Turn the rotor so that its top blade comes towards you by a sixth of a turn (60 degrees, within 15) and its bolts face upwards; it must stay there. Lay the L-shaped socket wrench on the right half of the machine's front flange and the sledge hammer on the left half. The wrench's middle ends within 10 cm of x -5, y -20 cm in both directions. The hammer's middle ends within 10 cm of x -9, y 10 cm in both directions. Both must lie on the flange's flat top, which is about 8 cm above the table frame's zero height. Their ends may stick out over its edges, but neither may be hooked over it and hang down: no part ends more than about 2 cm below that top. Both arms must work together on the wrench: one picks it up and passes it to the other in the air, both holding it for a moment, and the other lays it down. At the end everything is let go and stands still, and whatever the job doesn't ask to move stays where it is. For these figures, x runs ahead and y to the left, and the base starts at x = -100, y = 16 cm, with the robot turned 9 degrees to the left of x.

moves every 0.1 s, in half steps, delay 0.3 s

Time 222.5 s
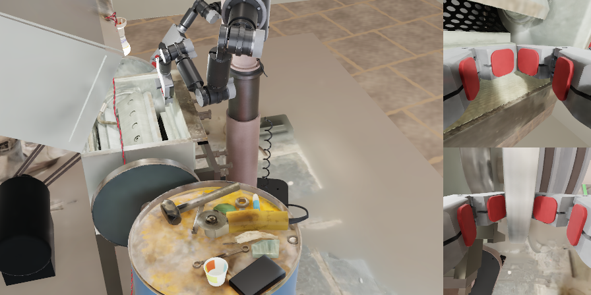C537 R409840846443581485475500597015e515774895 L431834788490580559475441577000e481772687 E524560

R506504502
R504504501
R504504501
R504506501497500501500
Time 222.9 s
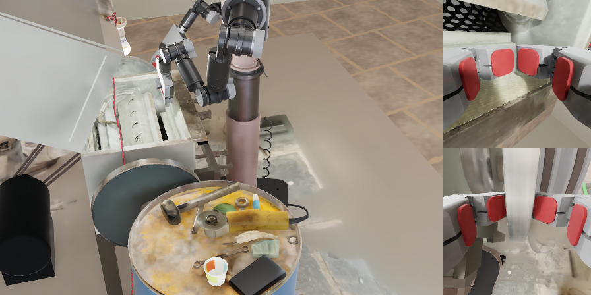C537 R409841846443581485475500597015e516774895 L431834788490580559475441577000e481772687 E524560

R504506501
R503506503
R502504501
R504502501
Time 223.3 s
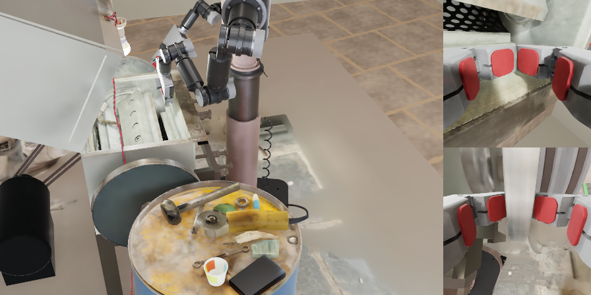C537 R410841846442580484474501597015e517774896 L431834788490580559475441577000e481772687 E524560

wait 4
R504500501500502500511 L501494498
R506498502500502500511 L501486496
R506496500500502500514 L501478496
R504494501500500500518 L500476494
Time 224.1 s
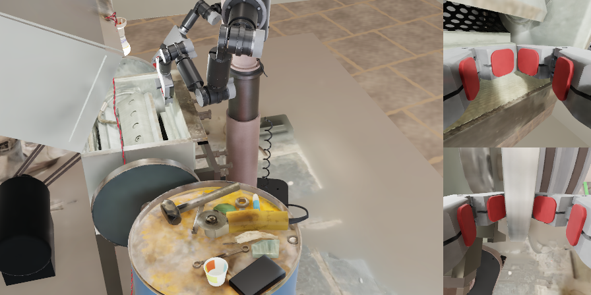C537 R410842847443580484474500597018e518774896 L431834788490580559475441577000e481772687 E524560

R504494501 L500474494e504500512
R504496501 L501482496e507500515
R502496501500500500518 L501480498
R504496501500500500518 L502476494
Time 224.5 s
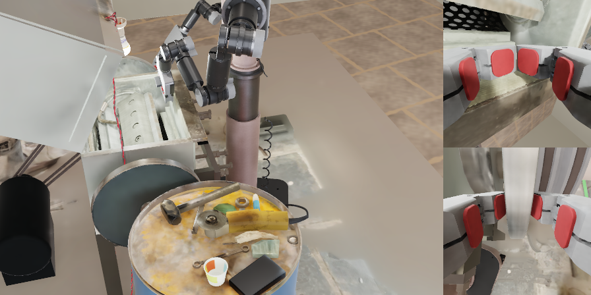C537 R412842847443581485474500597036e519774897 L432830786491581558475442577000e481771687 E524560

R504496501 L500472494
L500478494
R502500501500502500512 L502480494
R502500501500502500513 L503476492498500499500
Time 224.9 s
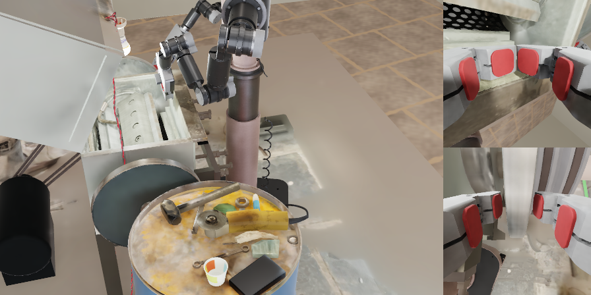C537 R412841847443581485474500597051e519774897 L432826785491581558474442577000e481771689 E524560

L501474490496500499500
L501478492
R499496502 L501480490496500501500
R502492501501502498500 L503478486494500500500
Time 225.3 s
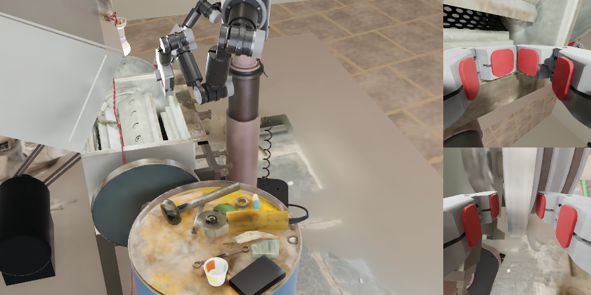C537 R412841848443581485474500597063e519774897 L433821783491582557474443578000e479770689 E524560

R502490501501500496500 L502474488496500499500
R500488500 L502476488496500499500
R502470501503500492500 L505470479490500499500
R504454501503500484500 L509460467484500497500
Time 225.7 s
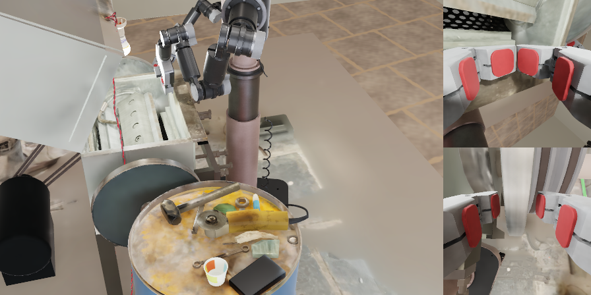C537 R413840848444582486475499597062e517774896 L434816780492584554474446580000e476768691 E524560

R499440497503500486500 L508454465484502497500
R497434497504500487500 L506454462484502497500
R494428498504500487500 L507456460482500496500e452448516
R492422497502500488500 L506454462482500496500e452444511
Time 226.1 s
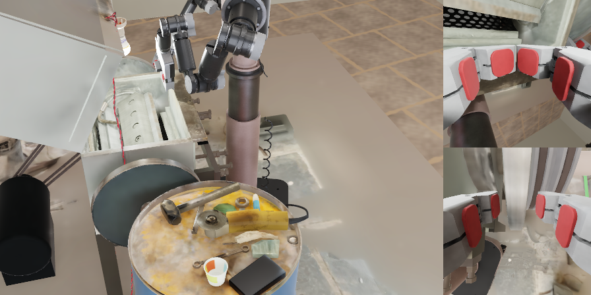C537 R415833849451586488475500597062e507771895 L436809774494589546473454585000e470762696 E524560

R491440495500500494500e446474467 L501474477490502499500
R491462495e469486473 L498492499
R497472497501500498500
R498472499501500496500 Le487494481
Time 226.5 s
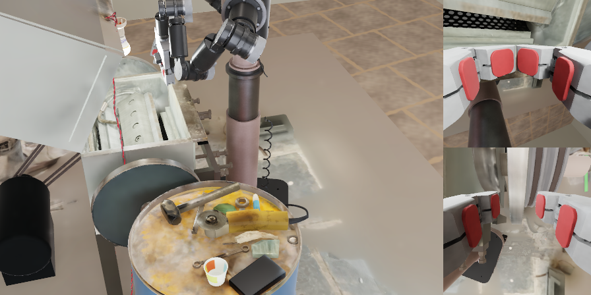C537 R415820848460591490474500597062e490765890 L438801766497594535472465590000e462752700 E524560

R497472497 Le484494478
R496474499501502498500 L497500497
R498480499
R496482499501500498495
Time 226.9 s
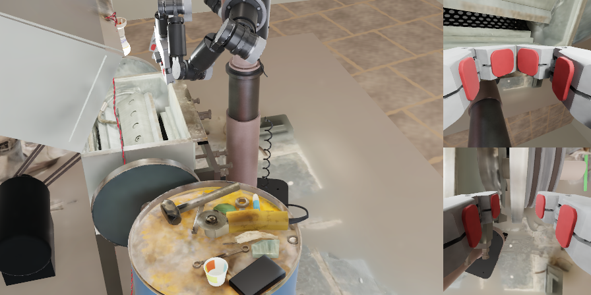C537 R414813848462592490474500597062e484761886 L438800766498594535472466590000e460751699 E524560

R498482499501500496495
R498482499 Le489496483
R496486499 Le489496483
R498488499
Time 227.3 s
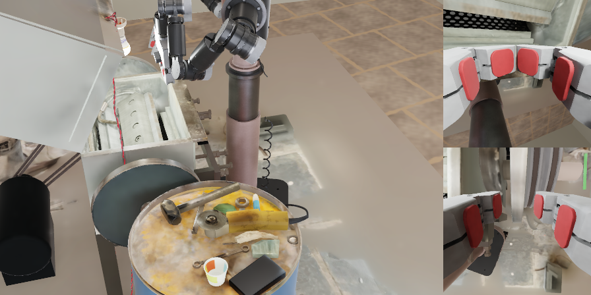C537 R413808848464593491474500597056e480758884 L437800766498594535472466590000e459751698 E524560

R498488499e493496483
R498490499501500498500e492496480
R501490498
R499490497
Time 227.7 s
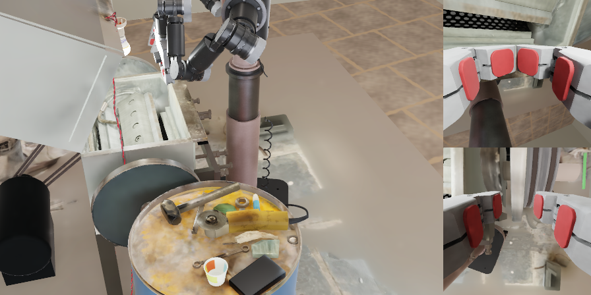C537 R413806848465593491475500597056e478756883 L437800766498594534472466590000e458750697 E524560

R498492499
R500494500
R500494500
R498494499 Le495498490
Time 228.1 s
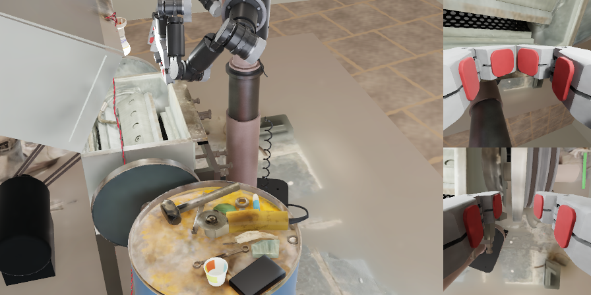C537 R413803847465593491474500597056e476755880 L437800766498594534472466590000e458750696 E524560

R498494499501500498500 Le493498489
R500496500
R500496500
R499496502
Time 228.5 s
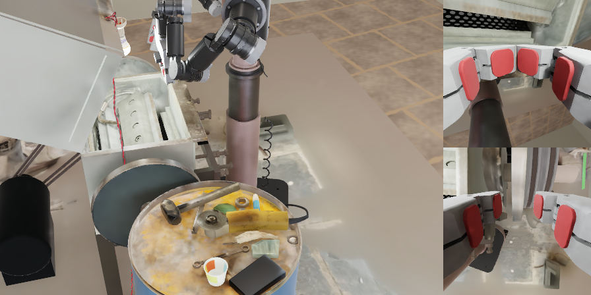C537 R413802847466594491474500597056e475754880 L437800766498594534472466590000e457749695 E524560

R499494502
R500494500
R498496499
R500496500
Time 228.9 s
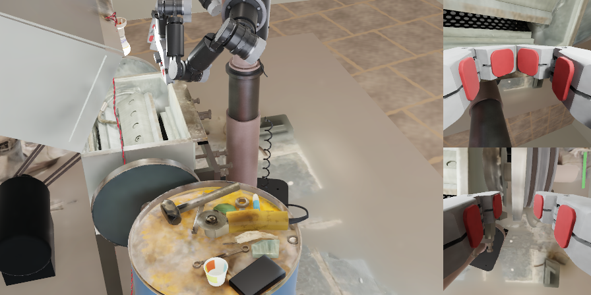C537 R413801847466594491474500597056e474753879 L437800766498594534472466590000e457749695 E524560

R500496500501500498500
R498496499
hold
hold
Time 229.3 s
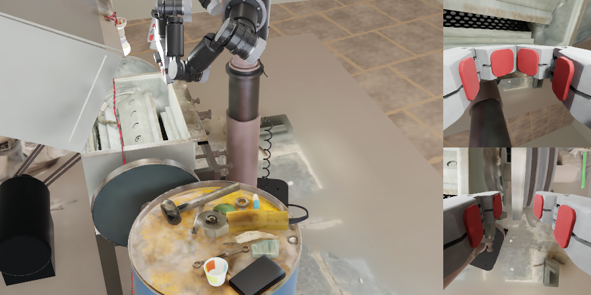C537 R413800847467594492474500597056e474752879 L437800766498594534472466590000e457749695 E524560

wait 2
B500500506
B500500511
B500500515
B500500519
B500500520
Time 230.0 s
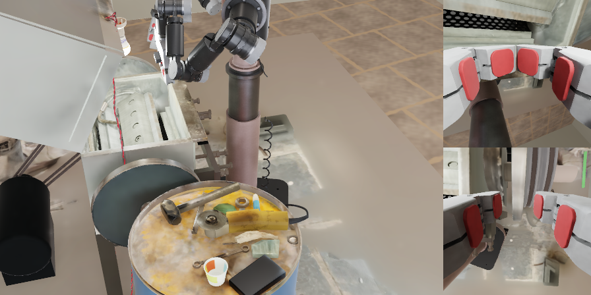C537 R412800847467594491474500597056e473751878 L437800765498594534472466590000e457749695 E524560

B500500520
B500500521
B500500521
B500500521
